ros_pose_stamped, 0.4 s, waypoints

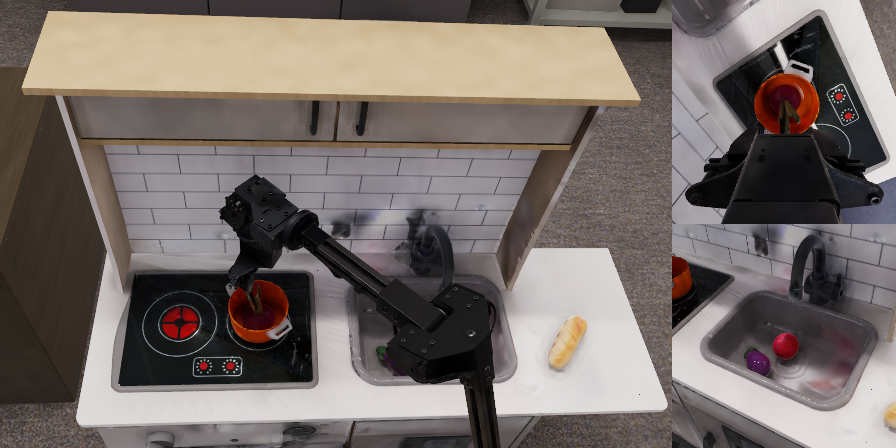R 301 264 129, 4 0 -100, -84 54 -3, 45. Camera -193 257 858, 61 -12 -78, -9 -99 8
pose: {position: {x: 0.3015, y: 0.2644, z: 0.1286}, orientation: {x: -0.477, y: 0.879, z: -0.008, w: 0.016}}
gripper: {position: 0.0447}

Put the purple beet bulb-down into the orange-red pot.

pose: {position: {x: 0.2995, y: 0.2666, z: 0.1376}, orientation: {x: -0.482, y: 0.876, z: -0.007, w: 0.019}}
gripper: {position: 0.0463}
